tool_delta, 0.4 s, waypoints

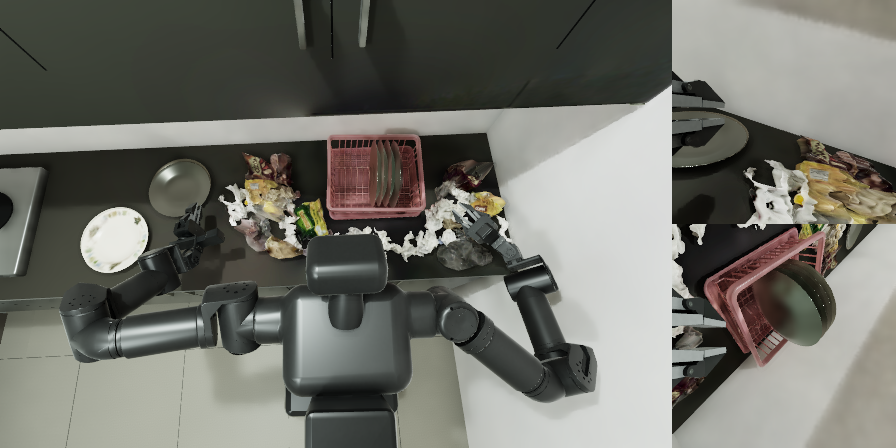R 400 1028 374, -51 34 79, 64 -46 61, 22. L -484 1073 397, -5 31 95, 31 91 -28, 12. Camera 1238, 0 95 30, 100 0 0

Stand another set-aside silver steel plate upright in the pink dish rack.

R500500500500500500499 L358568517488490531501
